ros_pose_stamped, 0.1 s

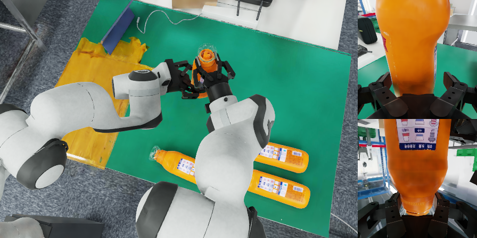R 689 -240 331, 87 49 1, -49 87 -1, 50. L 685 -233 198, 47 -82 -33, -87 -49 -1, 85. Camera 169 -266 1223, 32 7 -95, 23 -97 0
right_pose: {position: {x: 0.6888, y: -0.2395, z: 0.3315}, orientation: {x: -0.184, y: 0.680, z: 0.178, w: 0.687}}
right_gripper: {position: 0.0502}
left_pose: {position: {x: 0.6847, y: -0.2333, z: 0.1977}, orientation: {x: 0.702, y: -0.414, z: 0.503, w: 0.287}}
left_gripper: {position: 0.0850}

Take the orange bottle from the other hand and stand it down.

right_gripper: {position: 0.0102}
left_pose: {position: {x: 0.6931, y: -0.2383, z: 0.1888}, orientation: {x: 0.702, y: -0.417, z: 0.499, w: 0.289}}
